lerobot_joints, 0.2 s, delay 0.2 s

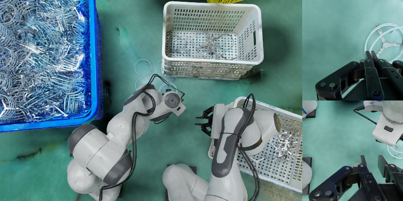R joints -26 -37 -9 -152 29 94 53, 290 -243 314, 6 64 -76, 100 -8 1, 27. L joints -32 14 -4 -138 23 159 27, 431 -103 81, 21 2 -98, 97 7 21, 4. Camera 162 -52 1317, 21 4 -98, 7 -100 -2
{"right_j1.pos": -25.7, "right_j2.pos": -36.5, "right_j3.pos": -9.3, "right_j4.pos": -152.5, "right_j5.pos": 28.9, "right_j6.pos": 94.4, "right_j7.pos": 52.6, "right_grip.pos": 30, "left_j1.pos": -32.5, "left_j2.pos": 13.6, "left_j3.pos": -4.0, "left_j4.pos": -138.2, "left_j5.pos": 23.3, "left_j6.pos": 159.0, "left_j7.pos": 26.9, "left_grip.pos": 5}

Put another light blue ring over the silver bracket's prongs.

{"right_j1.pos": -25.7, "right_j2.pos": -36.5, "right_j3.pos": -9.3, "right_j4.pos": -152.5, "right_j5.pos": 28.9, "right_j6.pos": 94.4, "right_j7.pos": 52.6, "right_grip.pos": 30, "left_j1.pos": -32.1, "left_j2.pos": 15.5, "left_j3.pos": -3.9, "left_j4.pos": -136.6, "left_j5.pos": 24.7, "left_j6.pos": 160.0, "left_j7.pos": 28.5, "left_grip.pos": 0}
